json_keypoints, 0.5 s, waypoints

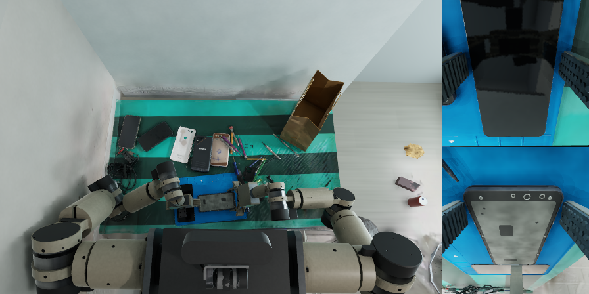R 215 -33 12, -5 45 -89, -99 -11 0, 75. L 190 157 7, 0 0 -100, -12 99 0, 74. Camera 72 13 1226, 30 0 -95, 2 -100 1
{"right": {"points": [220.8, -86.8, 119.0, 261.9, -27.6, 12.0, 167.7, -38.2, 11.9]}, "left": {"points": [190.0, 157.3, 127.4, 184.4, 203.7, 7.2, 195.2, 109.9, 7.5]}}

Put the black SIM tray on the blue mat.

{"right": {"points": [221.1, -87.4, 127.4, 262.5, -28.2, 20.3, 167.7, -39.0, 20.2]}, "left": {"points": [189.7, 158.2, 135.9, 184.1, 205.2, 15.7, 195.1, 110.3, 16.1]}}
